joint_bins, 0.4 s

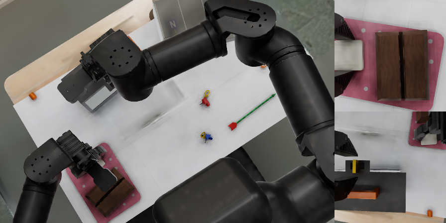R joints -77 -18 90 -97 -2 73 74, 455 -5 206, 0 0 -100, 99 15 0, 39. L joints -30 43 -56 -93 -52 -35 -78, 317 183 15, 0 0 -100, -19 98 0, 56. Camera 145 22 1338, 14 -9 -99, -54 -84 0

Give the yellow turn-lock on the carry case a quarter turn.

132 130 129 134 129 125 125 89 128 128 128 128 128 128 128 35
